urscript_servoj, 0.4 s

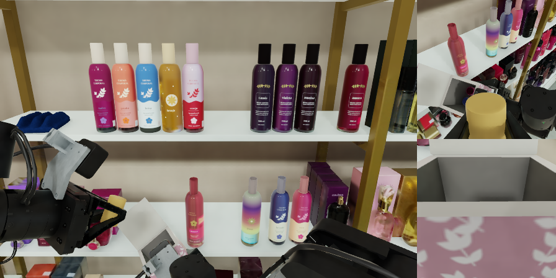R joints 49 106 44 46 28 -23, 370 63 34, 91 35 -23, 42 -76 49, 84. L joints -7 50 70 -49 31 14, 237 133 264, 68 -60 -41, -65 -76 3, 25. Camera -124 -7 498, 95 -1 -32, -1 -100 0
servoj([0.8620, 1.8470, 0.7760, 0.8102, 0.4817, -0.4084]) # right
rq_move(38) # right
servoj([-0.1163, 0.8672, 1.2215, -0.8551, 0.5483, 0.2492]) # left
rq_move(189) # left

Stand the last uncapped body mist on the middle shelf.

servoj([0.8649, 1.7802, 0.7751, 0.9437, 0.4423, -0.4397]) # right
rq_move(74) # right
servoj([-0.1260, 0.8650, 1.2220, -0.8201, 0.5340, 0.2495]) # left
rq_move(255) # left
